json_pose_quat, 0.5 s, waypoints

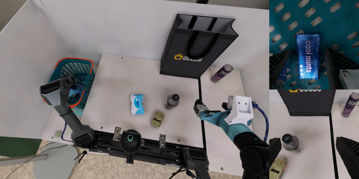R 204 -276 463, 76 4 -65, 4 -100 -2, 94. L 321 516 25, 10 15 -98, 82 -57 0, 54. Camera 1 15 947, 41 7 -91, 16 -99 0
{"right": {"position": [0.204, -0.276, 0.463], "rotation": [0.017, -0.907, -0.015, -0.420], "gripper": 0.094}, "left": {"position": [0.321, 0.516, 0.025], "rotation": [0.045, -0.882, -0.462, -0.081], "gripper": 0.054}}

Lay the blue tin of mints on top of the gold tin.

{"left": {"position": [0.321, 0.516, 0.021], "gripper": 0.049}}
